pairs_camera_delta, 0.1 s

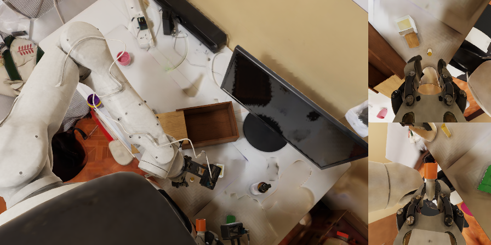R 51 349 870, -59 -39 71, 73 11 67, 24. L 13 176 941, 31 38 87, -38 89 -25, 37. Camera 1041, 0 -27 -96

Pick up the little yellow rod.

R: position x=+0 y=+0 z=+0 rotation rx=+0.0 ry=+0.0 rz=-0.1 grip=-24 | L: position x=+2 y=+3 z=+9 rotation rx=-0.1 ry=+0.0 rz=+0.0 grip=+1
